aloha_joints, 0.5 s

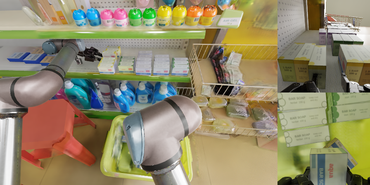R joints 122 -36 122 -166 -88 -137, 282 27 103, -17 -6 -98, -16 -98 9, 66. L joints 100 -33 38 -76 -155 -70, 815 348 580, 2 -91 -41, -100 -3 1, 48. Camera 74 -20 1093, 64 10 -76, 10 -99 -5
[1.739, -0.573, 0.657, -1.331, -2.709, -1.216, 0.55, 2.129, -0.632, 2.133, -2.905, -1.537, -2.400, 0.75]

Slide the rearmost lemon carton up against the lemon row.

[1.721, -0.604, 0.715, -1.407, -2.716, -1.264, 0.55, 2.194, -0.623, 2.047, -2.832, -1.527, -2.334, 0.30]
